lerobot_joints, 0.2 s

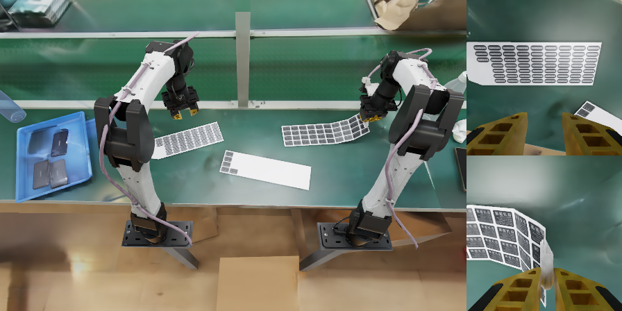R joints -14 118 97 -69 0 -17, 384 -395 88, 1 0 -100, 5 -100 0, 8. L joints -11 108 98 -79 1 -31, 352 225 156, 3 -1 -100, 34 -94 2, 29. Camera -187 46 847, 49 3 -87, 2 -100 -2
{"right_j1.pos": -14.2, "right_j2.pos": 117.9, "right_j3.pos": 96.9, "right_j4.pos": -68.6, "right_j5.pos": 0.3, "right_j6.pos": -16.6, "right_grip.pos": 9, "left_j1.pos": -11.4, "left_j2.pos": 107.8, "left_j3.pos": 98.0, "left_j4.pos": -78.7, "left_j5.pos": 0.8, "left_j6.pos": -31.4, "left_grip.pos": 31}

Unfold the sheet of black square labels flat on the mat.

{"right_j1.pos": -17.2, "right_j2.pos": 121.3, "right_j3.pos": 92.1, "right_j4.pos": -62.0, "right_j5.pos": 0.5, "right_j6.pos": -22.1, "right_grip.pos": 0, "left_j1.pos": -11.4, "left_j2.pos": 107.8, "left_j3.pos": 98.0, "left_j4.pos": -78.7, "left_j5.pos": 0.8, "left_j6.pos": -31.4, "left_grip.pos": 32}
